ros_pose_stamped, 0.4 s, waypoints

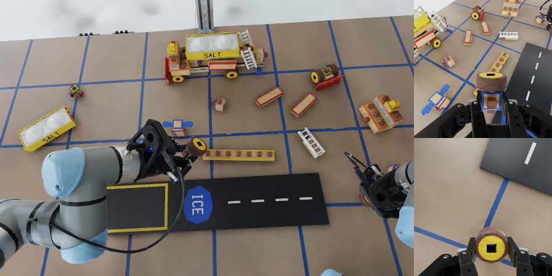R 324 -438 48, 0 0 -100, 92 38 0, 52. L 430 49 174, 34 -59 -73, -87 -50 -1, 32. Camera 197 -27 807, 40 4 -92, -3 -100 -6
right_pose: {position: {x: 0.3240, y: -0.4380, z: 0.0480}, orientation: {x: -0.556, y: -0.831, z: 0.000, w: 0.001}}
right_gripper: {position: 0.0515}
left_pose: {position: {x: 0.4299, y: 0.0487, z: 0.1736}, orientation: {x: 0.805, y: -0.467, z: 0.318, w: 0.181}}
left_gripper: {position: 0.0318}

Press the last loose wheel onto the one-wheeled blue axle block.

right_pose: {position: {x: 0.3252, y: -0.4389, z: 0.0503}, orientation: {x: -0.556, y: -0.831, z: 0.001, w: 0.002}}
right_gripper: {position: 0.0113}
left_pose: {position: {x: 0.4325, y: 0.0468, z: 0.1715}, orientation: {x: 0.816, y: -0.454, z: 0.304, w: 0.192}}
left_gripper: {position: 0.0000}
